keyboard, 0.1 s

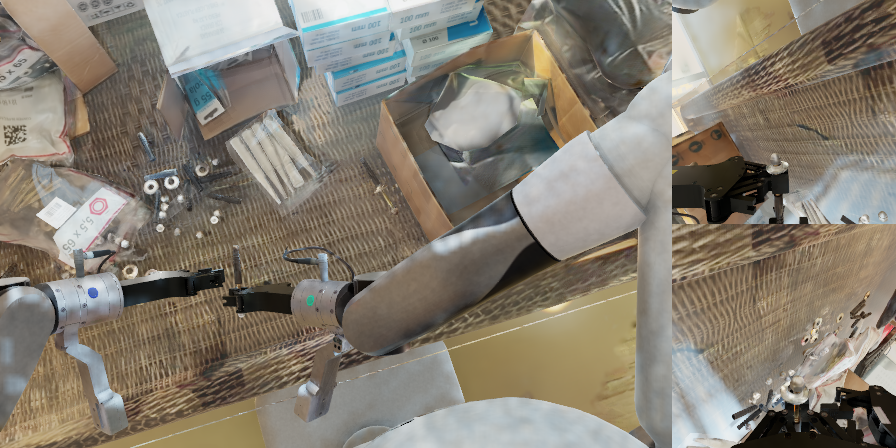R -134 830 95, -73 67 14, -68 -69 -26, 4. L -171 799 115, 68 68 27, -73 67 16, 21. Camera 932, 0 97 23, 100 0 0

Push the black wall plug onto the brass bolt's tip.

R> a1 f4 w2 k1 e1 l2 x4 L> a22 r4 w3 i1
